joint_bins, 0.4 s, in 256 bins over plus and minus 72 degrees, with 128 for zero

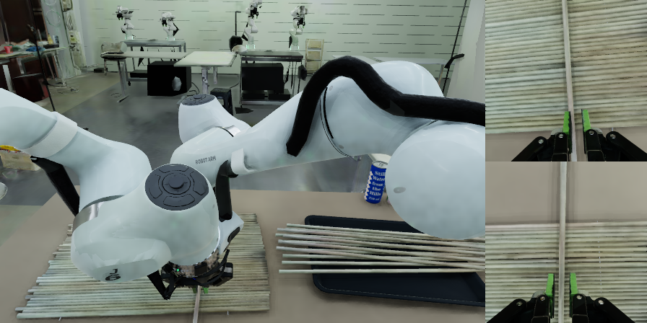R joints 35 37 9 -81 -15 124 48, 568 82 55, 17 1 -99, 6 -100 0, 18. L joints -23 -11 -27 -149 27 151 -76, 343 67 55, 39 3 -92, 5 -100 -1, 17. Camera -89 -15 554, 89 0 -45, 1 -100 2

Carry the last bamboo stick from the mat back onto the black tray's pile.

128 129 128 129 128 128 128 51 129 129 127 128 129 128 126 51
